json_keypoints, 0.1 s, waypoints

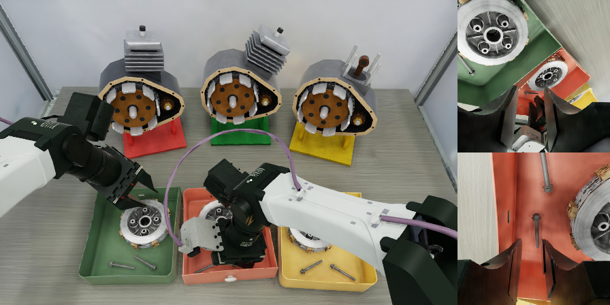R 233 -29 43, -16 26 -95, 97 22 -10, 21. L 327 174 141, 30 -21 -93, 75 -56 37, 31. Camera 4 0 709, 60 1 -80, 2 -100 0
{"right": {"points": [251.5, -60.6, 157.7, 212.5, -33.5, 45.6, 252.6, -24.4, 41.4]}, "left": {"points": [290.5, 199.5, 252.5, 345.6, 160.2, 150.2, 307.6, 188.6, 131.5]}}

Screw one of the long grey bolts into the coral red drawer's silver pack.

{"right": {"points": [253.7, -63.5, 150.4, 216.5, -36.5, 37.7, 256.2, -28.4, 33.9]}, "left": {"points": [290.5, 200.5, 252.1, 345.7, 160.1, 150.2, 307.3, 188.5, 131.1]}}
